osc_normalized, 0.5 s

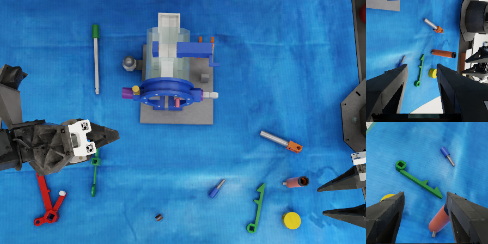R -170 -287 128, -16 88 -45, 93 29 24, 37. L -72 105 247, 32 -74 -59, 4 -61 79, 22. Camera -168 -2 809, 21 -2 -98, 1 -100 2

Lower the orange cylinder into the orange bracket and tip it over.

[0.114, -0.099, -0.156, -0.067, 0.287, -0.248, -0.33, 0.000, 0.000, 0.000, 0.000, 0.000, 0.000, 0.24]
